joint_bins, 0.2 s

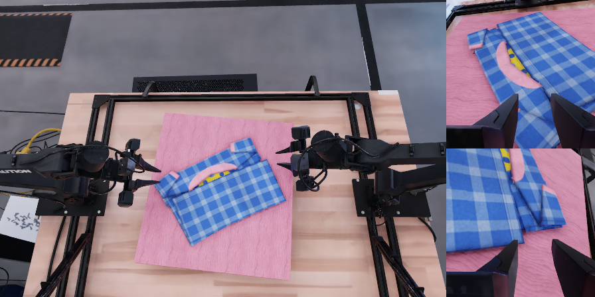R joints -10 60 32 -9 6 -32, 76 -149 157, 24 76 -60, 88 9 47, 27. L joints 4 34 27 -23 2 6, 8 202 190, 2 -87 -50, -100 3 -9, 27. Camera -286 -9 1043, 41 3 -91, 1 -100 -3

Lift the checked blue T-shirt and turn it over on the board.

127 141 142 117 127 109 82 129 140 139 116 127 138 82
